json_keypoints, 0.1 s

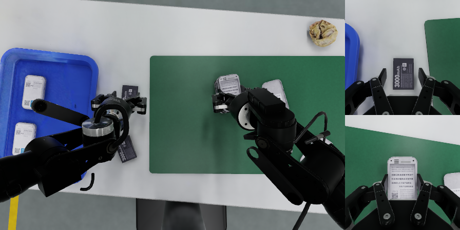R 388 -122 64, 41 9 -91, 20 -98 0, 59. L 366 174 34, 42 -2 -91, -4 -100 0, 67. Camera 307 31 695, 1 1 -100, 4 -100 -1
{"right": {"points": [337.7, -132.4, 172.5, 379.4, -82.8, 63.9, 395.6, -160.6, 63.7]}, "left": {"points": [316.1, 176.2, 142.7, 364.7, 130.8, 33.9, 367.9, 217.4, 33.6]}}

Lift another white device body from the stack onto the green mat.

{"right": {"points": [337.8, -132.3, 172.5, 380.4, -87.1, 63.9, 394.7, -156.0, 63.7]}, "left": {"points": [317.7, 174.6, 143.6, 366.3, 129.5, 34.7, 369.8, 215.4, 34.6]}}
